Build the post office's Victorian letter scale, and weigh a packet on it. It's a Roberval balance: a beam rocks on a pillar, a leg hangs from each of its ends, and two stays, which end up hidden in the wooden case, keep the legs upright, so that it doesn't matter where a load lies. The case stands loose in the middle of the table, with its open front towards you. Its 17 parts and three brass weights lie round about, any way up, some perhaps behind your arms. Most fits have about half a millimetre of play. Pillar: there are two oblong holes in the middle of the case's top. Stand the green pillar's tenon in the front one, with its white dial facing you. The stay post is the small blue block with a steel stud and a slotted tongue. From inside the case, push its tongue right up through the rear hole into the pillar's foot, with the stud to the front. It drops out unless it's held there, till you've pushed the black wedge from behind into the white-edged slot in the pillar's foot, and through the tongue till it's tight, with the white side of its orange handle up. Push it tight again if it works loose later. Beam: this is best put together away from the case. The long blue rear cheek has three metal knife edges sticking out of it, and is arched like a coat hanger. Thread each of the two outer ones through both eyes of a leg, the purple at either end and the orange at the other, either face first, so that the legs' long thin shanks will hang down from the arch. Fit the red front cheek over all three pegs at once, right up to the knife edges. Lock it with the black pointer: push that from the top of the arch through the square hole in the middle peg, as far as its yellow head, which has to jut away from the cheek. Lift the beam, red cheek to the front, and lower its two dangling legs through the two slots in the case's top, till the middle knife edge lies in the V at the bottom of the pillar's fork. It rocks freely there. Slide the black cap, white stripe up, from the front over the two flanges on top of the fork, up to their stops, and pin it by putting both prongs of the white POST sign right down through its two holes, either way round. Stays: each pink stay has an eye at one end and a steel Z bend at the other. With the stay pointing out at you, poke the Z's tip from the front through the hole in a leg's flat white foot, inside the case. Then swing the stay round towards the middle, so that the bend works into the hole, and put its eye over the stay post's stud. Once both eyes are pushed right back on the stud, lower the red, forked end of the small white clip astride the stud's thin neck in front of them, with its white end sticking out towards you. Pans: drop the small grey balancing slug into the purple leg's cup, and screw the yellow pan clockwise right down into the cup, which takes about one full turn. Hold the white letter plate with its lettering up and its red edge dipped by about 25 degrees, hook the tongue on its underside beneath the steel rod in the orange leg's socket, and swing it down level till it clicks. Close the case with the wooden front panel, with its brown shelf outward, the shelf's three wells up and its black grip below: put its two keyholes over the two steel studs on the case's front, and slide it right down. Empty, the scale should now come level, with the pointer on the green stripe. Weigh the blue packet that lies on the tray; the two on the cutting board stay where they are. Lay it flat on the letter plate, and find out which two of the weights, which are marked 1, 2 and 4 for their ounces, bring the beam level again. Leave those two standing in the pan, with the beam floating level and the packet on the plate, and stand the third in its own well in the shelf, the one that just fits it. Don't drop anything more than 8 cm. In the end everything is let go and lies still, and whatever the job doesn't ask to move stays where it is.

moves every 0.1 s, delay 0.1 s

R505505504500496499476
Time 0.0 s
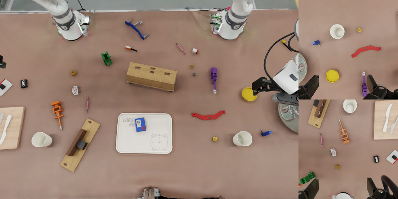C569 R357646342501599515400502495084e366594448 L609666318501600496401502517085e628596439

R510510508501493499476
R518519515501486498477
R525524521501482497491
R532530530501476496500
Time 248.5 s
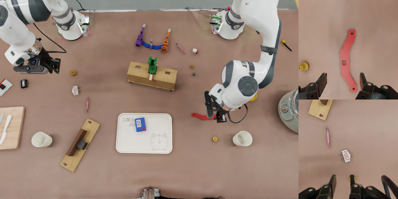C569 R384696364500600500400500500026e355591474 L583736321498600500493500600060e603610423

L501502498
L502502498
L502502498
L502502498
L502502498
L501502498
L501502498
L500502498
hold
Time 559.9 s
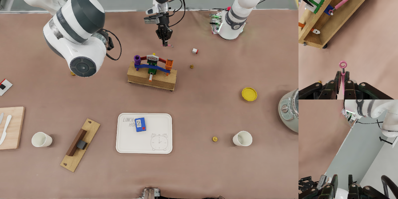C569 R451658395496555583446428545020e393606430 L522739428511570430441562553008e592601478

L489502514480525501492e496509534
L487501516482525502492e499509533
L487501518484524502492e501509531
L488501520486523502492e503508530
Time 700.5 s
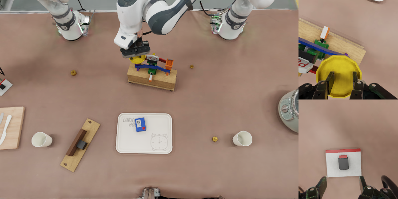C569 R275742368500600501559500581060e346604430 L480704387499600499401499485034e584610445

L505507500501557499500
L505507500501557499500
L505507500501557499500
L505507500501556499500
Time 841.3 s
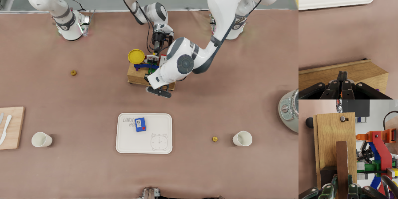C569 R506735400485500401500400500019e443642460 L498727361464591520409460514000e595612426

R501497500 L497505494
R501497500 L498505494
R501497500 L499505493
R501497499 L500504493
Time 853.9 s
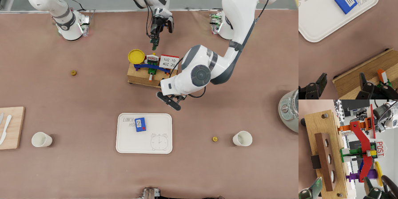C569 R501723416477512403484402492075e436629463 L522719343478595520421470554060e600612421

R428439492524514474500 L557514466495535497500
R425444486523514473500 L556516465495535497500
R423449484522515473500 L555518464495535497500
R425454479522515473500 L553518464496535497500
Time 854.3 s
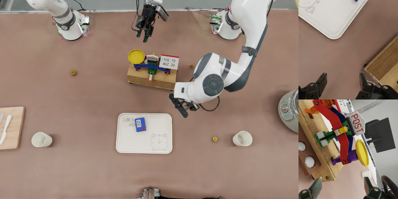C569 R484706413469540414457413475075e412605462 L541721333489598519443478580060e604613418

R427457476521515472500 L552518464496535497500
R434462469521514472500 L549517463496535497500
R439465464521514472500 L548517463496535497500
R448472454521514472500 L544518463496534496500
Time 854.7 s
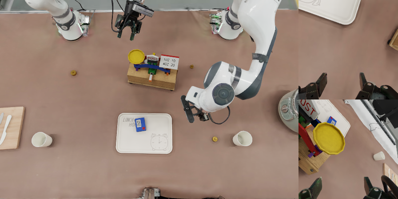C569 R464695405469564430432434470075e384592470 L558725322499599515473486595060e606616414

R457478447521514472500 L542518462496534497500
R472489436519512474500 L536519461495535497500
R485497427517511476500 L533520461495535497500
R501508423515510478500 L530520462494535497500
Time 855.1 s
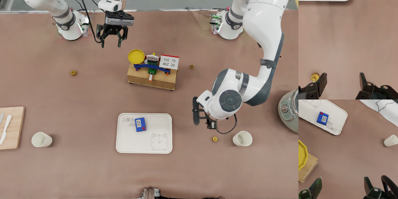C569 R450689387478583448413459472075e368591475 L572728312508599508506491599060e608618411

R514515421515509480500 L527520463494535497500
R529523419514509481500 L523520464494535497500
R538529416513509482500 L521520466494534496500
R546536417510507486500 L517519470494533496500
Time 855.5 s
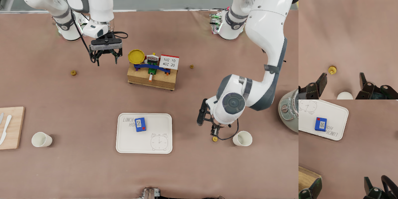C569 R449694367491592463404482477075e372591466 L581732302514599497539497592060e610620408

R549540417507505489500 L514519473495531496500
R553544423505503492500 L511518478496528496500
R555547427503502493500 L510517481496526497500
R555549432502502493500 L507515485497522497500
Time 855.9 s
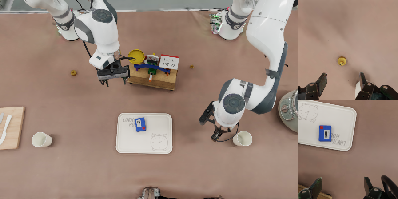C569 R459708347497596472402492483075e389597447 L586735293517598486564500577060e611623406

R554550436502502493500 L506514488498519498500
R549548442501501494500 L504513492499515498500
R546545447501500494500 L502512494499512499500
R541539453500500494500 L501511496500509500500
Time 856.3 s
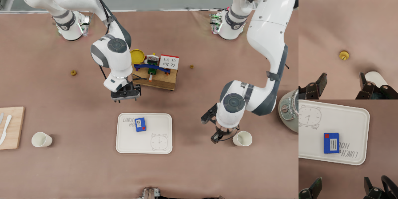C569 R471726333499597474401495485075e403610432 L588736289518596481575499566060e612623405

R536534457500500494500 L500510499500506501500
R531526462500499495500 L500509500501505501500
R527521466499499495500 L500509500501504501500
R523513472499499495500 L500509501501503501500
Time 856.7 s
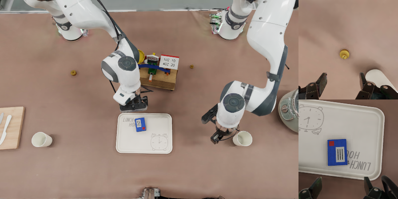C569 R479739324500597475401496486075e411622423 L588737288518596479578499563060e612624405

R520508477499499495500 L499509501501503501500
R516501481500499495500 L499509501501503501500
R513495485500499495500 L499509501501503501500
R510492487500499495500 L500509500501503501500
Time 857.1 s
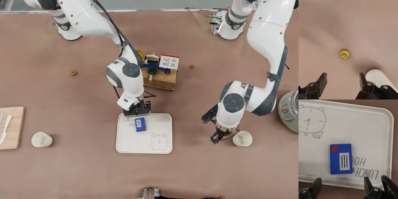C569 R482744320500597475401496486075e413629419 L588737288518596479578499563060e612624405

R509491489500499496500 L500509500501503501500
R508491490500499496500 L500508500
R508492491500499496500 L500506500
R508492491500499496500 L499505500
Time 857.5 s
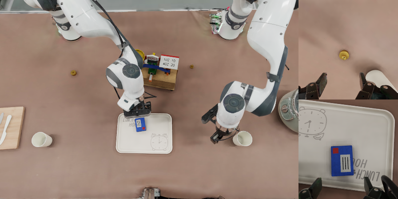C569 R482744320500597474401497486075e413629419 L588738289517596480578499562060e612624404

R507492491500499496500 L500505500
R507492491500499496500 L500504500
R507492491500499496500 L500504500
R507492491500499496500 L500504500
R507492491500499496500 L500504500
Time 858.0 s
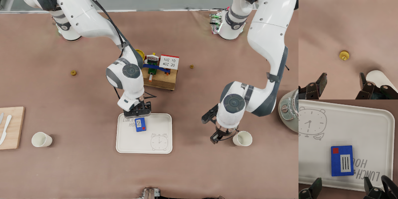C569 R482744319501597474401497486075e413629419 L588738288517596480579499562060e613624404

R507493492500499497500 L500504500
R505496494 L500503500
R504499496
R503502499
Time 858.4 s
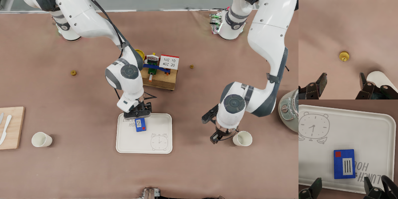C569 R483741318503597474401499485075e413629418 L588739288516597480579499561060e613624404

R502502499
R502502500
R502501499
hold
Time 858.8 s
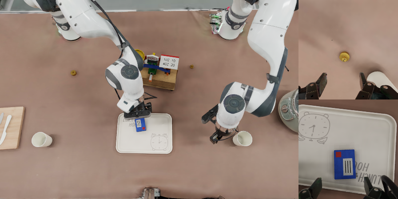C569 R484742317503597474401500485075e413630418 L588739288516597480580499561060e613625404

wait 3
R502508494
R502514488
R502521485500499500500
R502523484
R503520487
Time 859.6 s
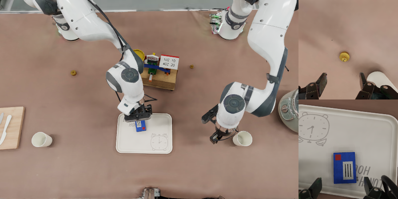C569 R484745315503597475401499485075e413633416 L588739288516597480580499561060e613625404

R504517490
R505513492
R505510494
R504509495
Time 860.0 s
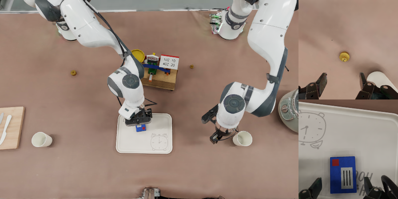C569 R484752312503597475401499484075e415639413 L588739288516597480580499561060e613625404

R503507496
R502507497
R502507497
R503507497
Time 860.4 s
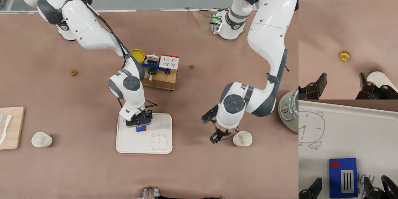C569 R484754311503597475401499484075e415641412 L588739288516597480580499561060e613625404

R503505497
R503503497
R502501498
R502499498
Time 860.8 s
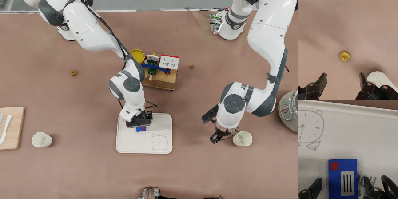C569 R484755311503597475401499484075e415642412 L588739288516597480580500561060e613625404

R502499499
R502499499
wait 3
R501502499
R501505499
R500507498
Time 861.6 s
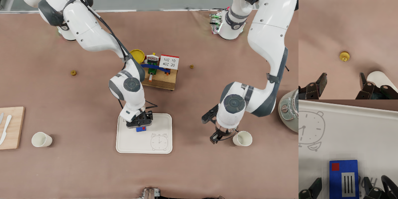C569 R485755311504597475401500484075e415643412 L588739288516597480580500561060e613624404

R500507498
R500505498
R501503498
hold
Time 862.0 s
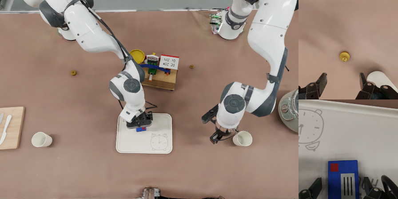C569 R485757310504597475401500484075e415644411 L588739288516597480580500561060e613624404

hold
hold
R500499499500500500460
R500499500500500500460
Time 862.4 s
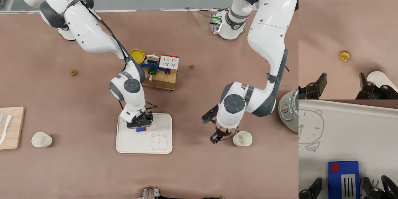C569 R485757310504597475401500484075e416644411 L588739288516597480579500561060e613624404

R499500500500500500460
R499500500500500500460
R499500500500500500460
R499500500500499500460
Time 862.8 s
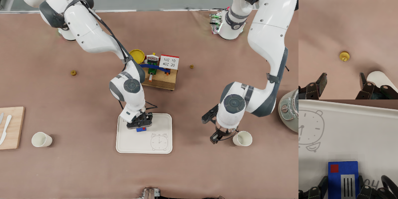C569 R485757310504597475401500484054e415644411 L588739288516597480579500561060e613624404

R499500500500499500460
hold
hold
hold
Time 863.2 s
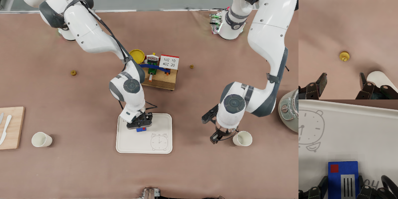C569 R485757310504597475401500484054e415644411 L588739288516597480579499561060e613624404

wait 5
R499494501
R499488501
R501479502
R502470503500499500490
R507455506500495500490
R511444510500492501490
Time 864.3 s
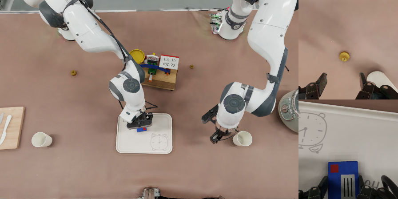C569 R486755309506596474402501482054e415643411 L588739288516597480580499561060e613624404

R515432517501488502490
R518424522501485502490
R522419527501479503490
R523419530500475503490
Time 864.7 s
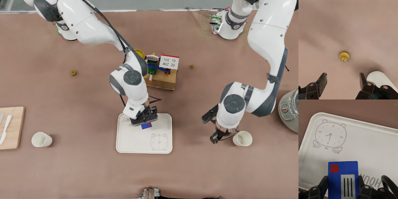C569 R494738312511596475405502470054e413636414 L588739288516597480579499561060e613624404

R524423535500472503490
R525427537500471503490
R526433542500470503490
R528436545500470503490
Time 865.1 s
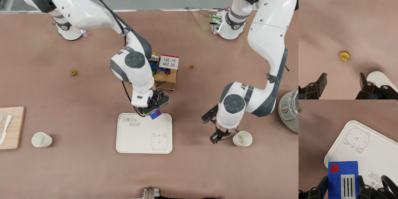C569 R504716321518596479418502443054e410627418 L588739288516597480579499561060e613624404

R530441549499469502490
R531444552500468502490
R529451557500468502490
R527456562500468502490
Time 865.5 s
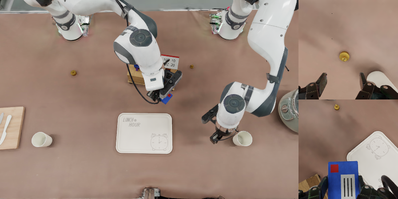C569 R517697337524596485445501417054e409621422 L588739288516597480579499561060e613624404

R523465568501470501490
R519472574501473501490
R509485575501479502490
R500495574501483502490
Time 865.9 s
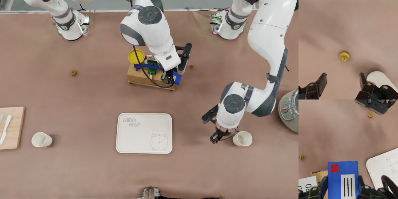C569 R527689353528596491469500405054e408617426 L588739288516597480579499561060e613624404

R490506565501489503490
R485513556501494502490
R481517542
R480519532
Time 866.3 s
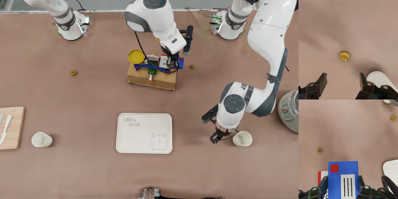C569 R530691371528596495482501402054e406612431 L588739288516597480579499561060e613624404

R481517520
R483513513
R486505509
R488499506
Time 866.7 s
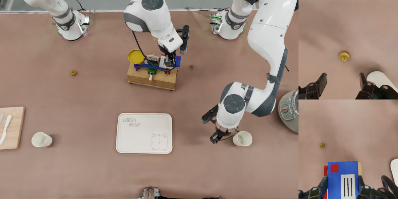C569 R527698377528596496484500401054e405610433 L588739288516597480579499561060e613624404

R490494506
R491492506
R491492506
R491492506
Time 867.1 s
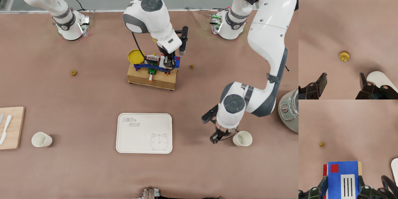C569 R527699377528596496484500401054e404610433 L588739288516597480579499561060e613624404

R491493506
R491494505
R492495505
R493496504
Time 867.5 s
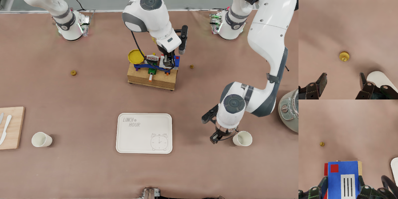C569 R526699377527596496484500401054e404609434 L588739288516597480579499561060e613624404

R494496504
R495496504
R495496504
R495496504
R495496504
R495496504
R495496503
R496497502
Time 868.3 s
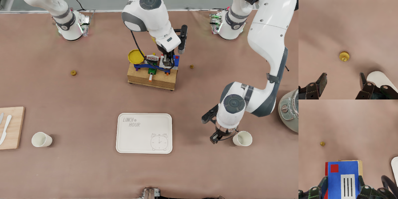C569 R526698378527596496483501401054e403609434 L588739288516597480579499561060e613624404

R497498501
R498500501e501498505
hold
hold
